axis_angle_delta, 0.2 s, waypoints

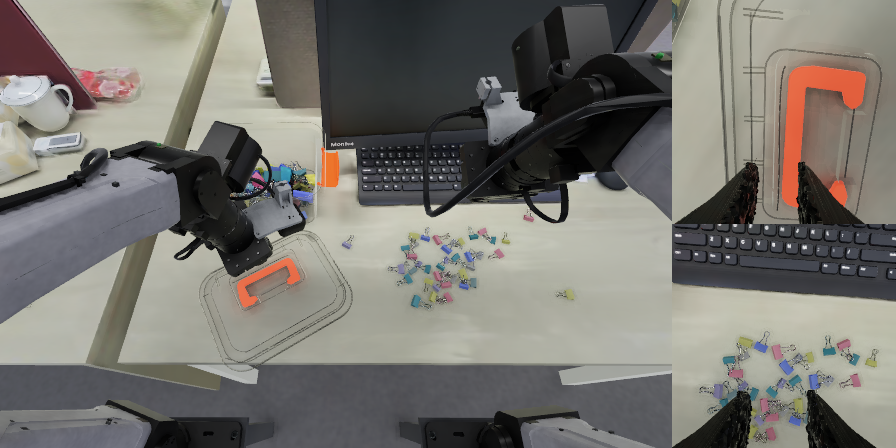R 324 -203 193, 41 2 -91, 8 -100 1, 30. L 273 126 70, 11 -13 -99, -86 -52 -3, 22. Camera 45 -9 564, 50 1 -86, 0 -100 -1

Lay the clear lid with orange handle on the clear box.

right position: -0.1 0.2 -0.2; rotation: 0.94 0.25 0.22 1.0
left position: -0.6 -0.1 -1.3; rotation: -0.18 0.63 -0.75 3.2; gripper: 2.1
